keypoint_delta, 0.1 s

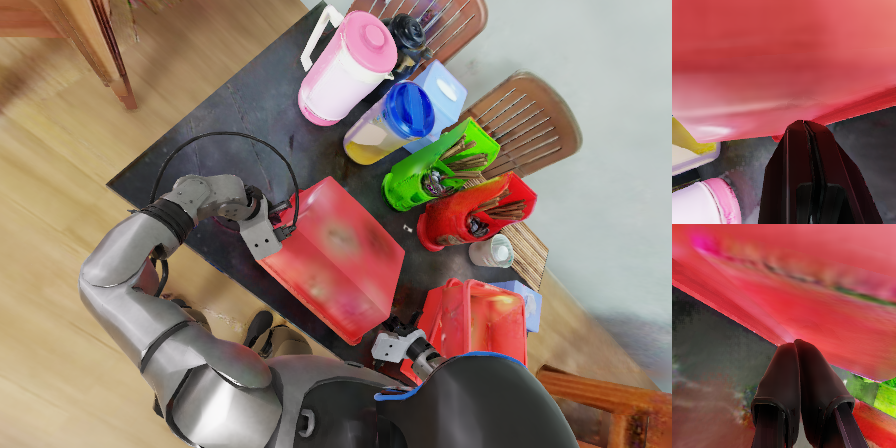R 451 609 -17, -22 76 61, 2 -62 79, 0. L 206 606 161, 74 68 1, -63 69 -35, 0. Camera 713, 47 85 24, 87 -49 0

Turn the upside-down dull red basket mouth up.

R504465516458488494464491495 L504472509515481464512484472
